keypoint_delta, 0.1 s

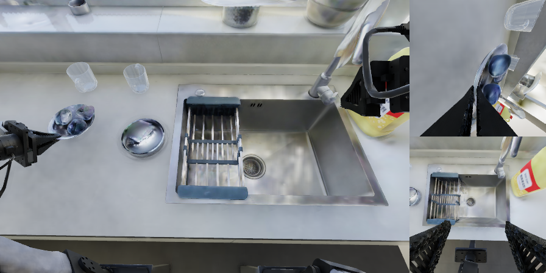R 273 237 212, 0 87 49, 100 1 -1, 94. L -427 480 294, 42 64 64, 23 -76 60, 6. Camera 548, 0 85 53, 100 0 0

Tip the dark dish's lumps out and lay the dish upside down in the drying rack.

L501478500493498505494489515
